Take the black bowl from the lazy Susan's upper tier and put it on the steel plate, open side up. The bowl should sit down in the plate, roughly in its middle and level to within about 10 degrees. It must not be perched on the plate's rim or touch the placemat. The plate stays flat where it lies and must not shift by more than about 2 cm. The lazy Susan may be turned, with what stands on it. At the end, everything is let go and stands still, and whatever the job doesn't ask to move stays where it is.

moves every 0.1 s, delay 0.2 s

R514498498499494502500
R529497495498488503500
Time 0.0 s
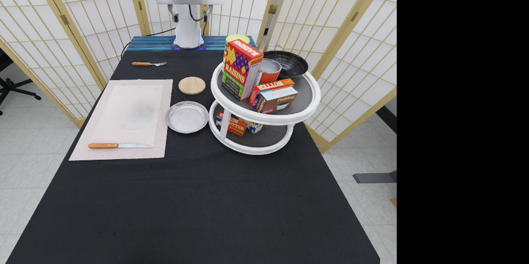C553 R494546397498600496400498498080e485447507

R549495492497481505493
R555495490497477506493
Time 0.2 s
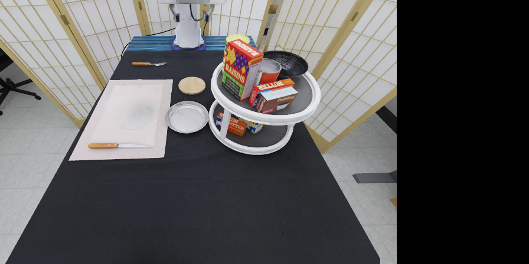C553 R500546396496600494401496489080e485447507

R559494488496476507493
R558494488496476507500
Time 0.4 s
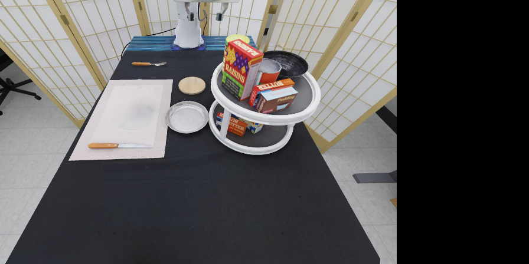C553 R512545394493599491405491471074e487447505

R558494488496476506495
R558494488496476506500
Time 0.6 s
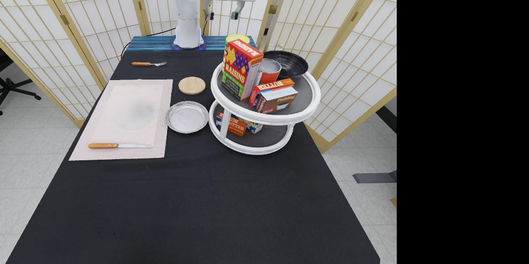C553 R524543392490599486412485454071e489447502

R559494488496475507494
R559494488496475507500
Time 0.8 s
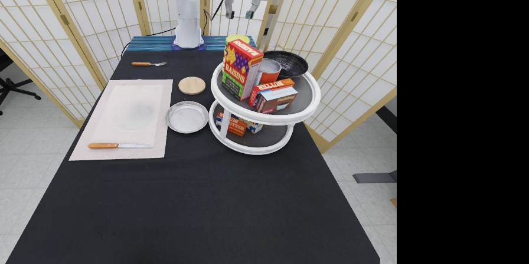C553 R537542390489598481423480439068e492448498

R557501486497476507495
R555508484497476507500
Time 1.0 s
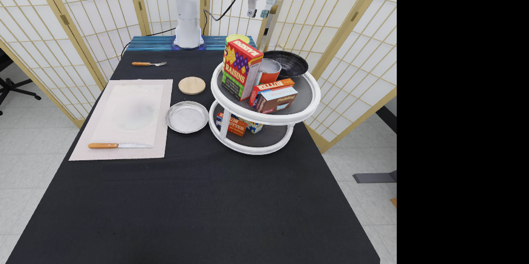C553 R550541388488596476437474426064e495449493

R539529481497477506494
R524544479496478505495
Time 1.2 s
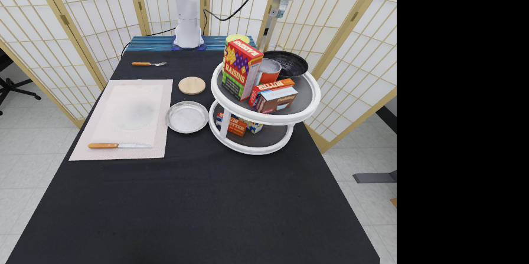C553 R562542386488595472454470417061e499452487

R505544482497488503495
R500532487
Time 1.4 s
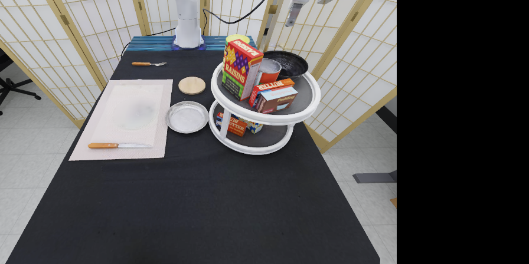C553 R567552382489594468470466411057e502455480

R499510494
R501500498
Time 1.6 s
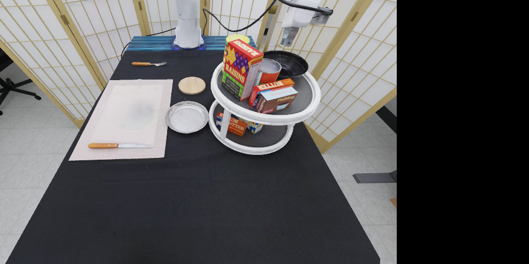C553 R567560379489594467472466410055e504458475

R501498500
hold
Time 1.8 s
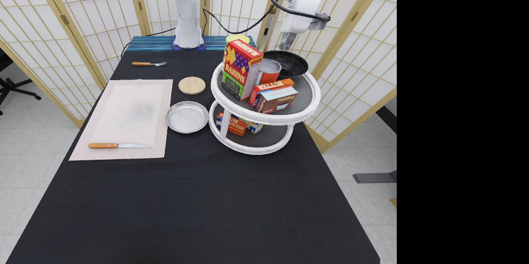C553 R567560378490594467472465411055e504458474

hold
hold
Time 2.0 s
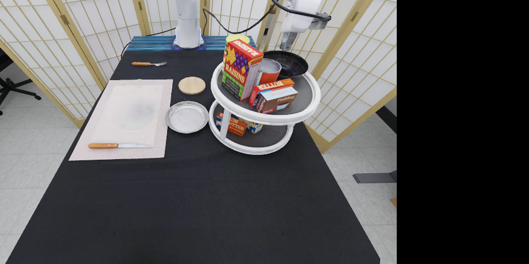C553 R567560378490594467472465411055e504458474

R499502500500500500491
R499505499500500500491
R499506499500500500495
R499507498500500500491
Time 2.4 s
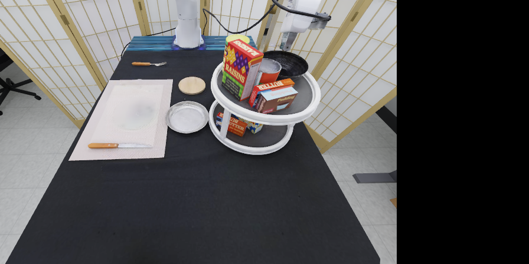C553 R567560379489594467472465411047e504458474

R499507498500500500491
R499506498499500500495
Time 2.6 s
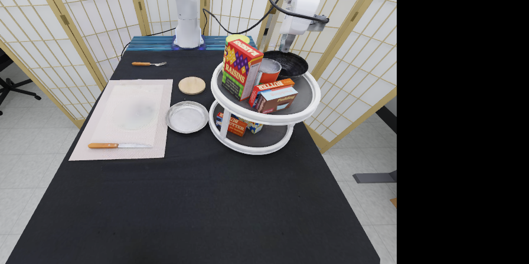C553 R567562378489594467472465411043e504459473

R500506498499500499491
R499507498500500499492
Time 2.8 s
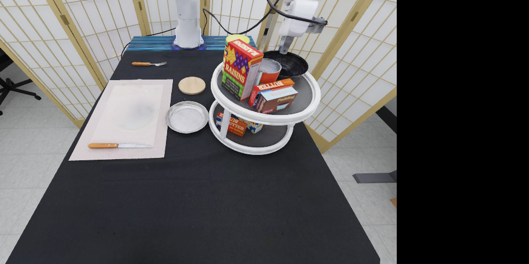C553 R566563378489594467472465411038e504459473

R499507498
R500504499500500500469
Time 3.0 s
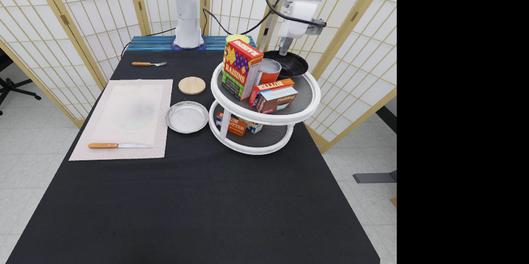C553 R566564378489594466471465411031e504459472

R501500499500500500469
R501500499500500500484
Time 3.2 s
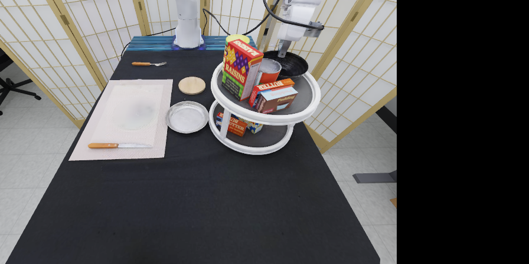C553 R566565378489594467471465411016e505460472

hold
hold
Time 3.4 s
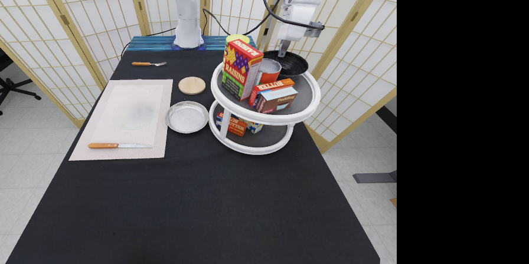C553 R566564377489594466471465411003e505460472

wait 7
R500489501
R500478501499500500497
R501460502
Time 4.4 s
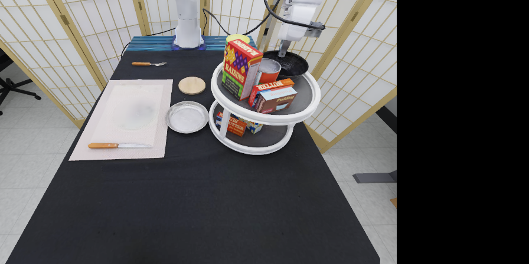C553 R566564377490594467471465411003e504459472

R501451503498500501497
R502454504
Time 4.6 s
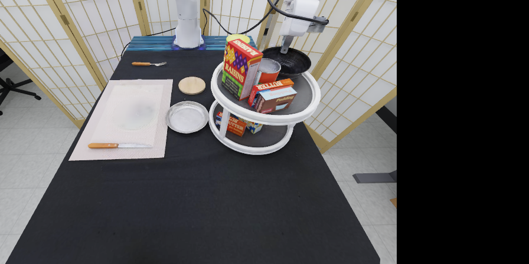C553 R567557377490593465471464411003e503458475

R501461503498500501497
R500480502
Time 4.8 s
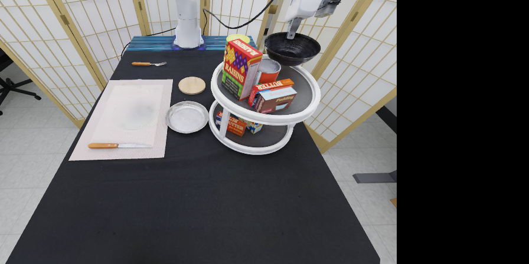C553 R567547378489593465472463412003e502455479

R499493501
hold
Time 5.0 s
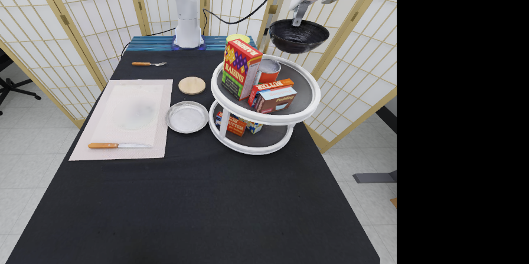C553 R568542379489592463472462412003e501454482

R499498499
R499496499
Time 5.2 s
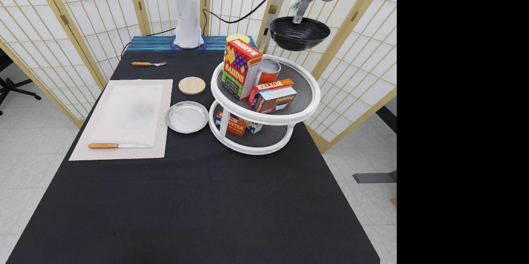C553 R568543379489593464472462412003e501454482

R499497500
hold
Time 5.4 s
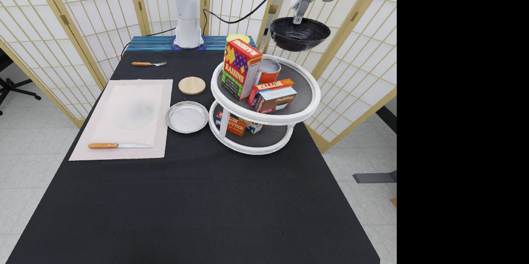C553 R568542378489592463472462412003e501454482

hold
hold
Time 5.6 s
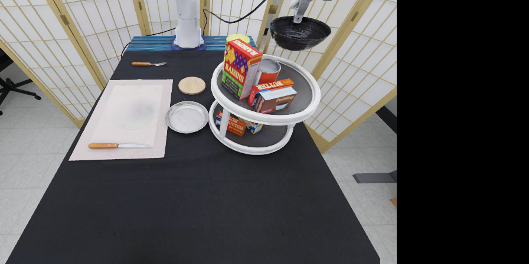C553 R567542379489592463472462412003e501454482

R497485500
R494471500
R475462498500497500497
R458467496501494500497
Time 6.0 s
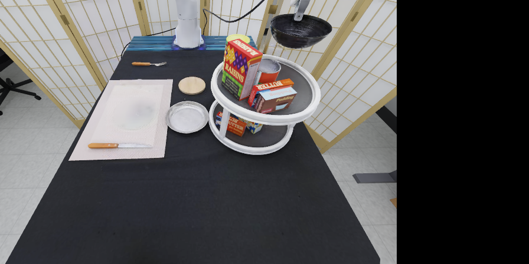C553 R566536378489592463472461412003e500453485

R441484494501493499497
R439496495500492499497
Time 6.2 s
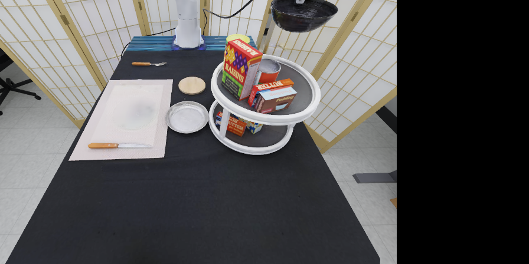C553 R558528378489592463476462411003e497451490

R439503496500492499497
R438501495500493499497
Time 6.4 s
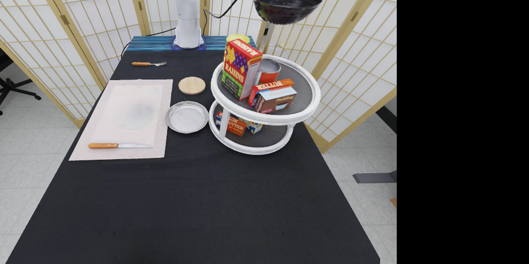C553 R545527376492592463481462409003e493449495

R438499495500493500497
R439500495500492500497
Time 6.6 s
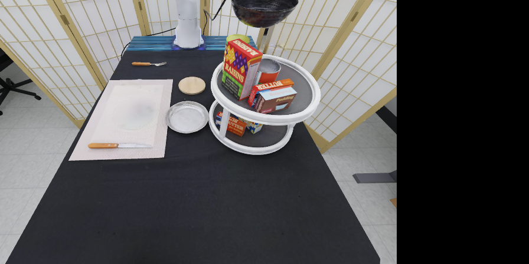C553 R531527375494593463485462409003e490448499

R440501495500492499497
R438500494500492499497
